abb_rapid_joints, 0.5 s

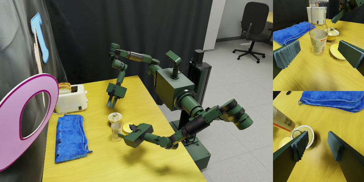R joints 19 80 9 -93 79 72 68, 577 13 108, 52 42 -74, 41 -88 -21, 42. L joints 120 -49 -89 -113 -58 -41 -43, 554 282 118, 43 -82 -38, -88 -47 0, 86. Torso joints 392. Base. Head 0 32. Camera 760 1022 922, -29 -77 -56, -94 35 0
T_ROB_R: MoveAbsJ [19.0,79.8,9.3,-93.1,78.7,72.5,67.6], vmax, fine, tool0;
T_ROB_R: g_MoveTo 41.7;
T_ROB_L: MoveAbsJ [120.3,-49.5,-89.4,-113.4,-58.4,-40.9,-43.2], vmax, fine, tool0;
T_ROB_L: g_MoveTo 86.0;
Set_torso [391.9];
Set_base [0.0,0.0,0.0];
Set_head [0.0,32.1];

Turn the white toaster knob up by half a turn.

T_ROB_R: MoveAbsJ [11.2,60.9,6.6,-111.0,55.3,65.3,103.8], vmax, fine, tool0;
T_ROB_R: g_MoveTo 40.2;
T_ROB_L: g_MoveTo 85.8;
